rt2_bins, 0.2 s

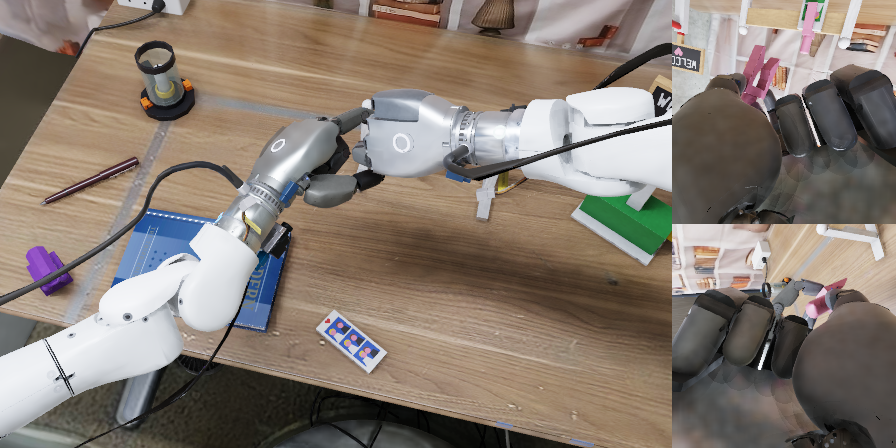R 527 96 264, 69 18 -70, 6 -98 -20, 14, tips -40 -153 232, -38 -173 231, -11 -138 135, 9 -142 131, 21 -151 119. L 530 102 248, 42 -76 -50, 91 33 26, 23, tips -51 155 227, -51 188 228, -18 148 133, 0 151 127, 13 162 117. Camera 28 57 903, 51 11 -86, 20 -98 0

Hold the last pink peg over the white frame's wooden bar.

0 129 128 128 128 127 128 255 128 128 128 128 128 128 128 128 128 128 128 128 128 128 128 128 128 128 128 128 128 110 127 127 129 127 129 128 128 128 128 128 128 128 128 128 128
